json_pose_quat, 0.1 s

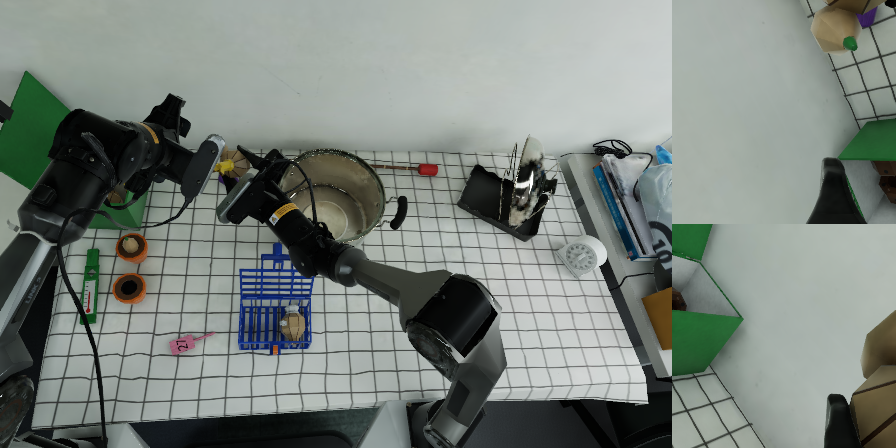R 441 45 231, 82 56 -9, 49 -62 61, 46. L 421 135 307, 61 -13 -78, -65 47 -59, 48. Camera -1 12 864, 44 -19 -88, -10 -98 16
{"right": {"position": [0.441, 0.045, 0.231], "rotation": [0.020, 0.598, 0.434, 0.673], "gripper": 0.046}, "left": {"position": [0.421, 0.135, 0.307], "rotation": [0.247, -0.465, 0.821, -0.221], "gripper": 0.048}}

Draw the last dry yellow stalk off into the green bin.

{"right": {"rotation": [0.020, 0.598, 0.434, 0.674], "gripper": 0.000}, "left": {"position": [0.399, 0.117, 0.327], "rotation": [0.260, -0.422, 0.836, -0.236]}}
